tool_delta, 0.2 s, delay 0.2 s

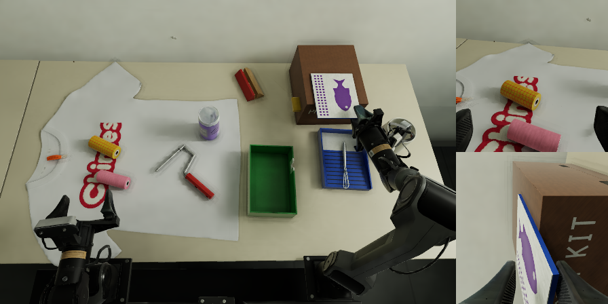R 400 731 437, -18 22 96, 6 98 -21, 34. L -320 697 170, -11 25 96, 99 -6 13, 100. Camera 874, 3 92 39, 100 -3 0

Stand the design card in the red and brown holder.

R500505512498501503499 L500500500
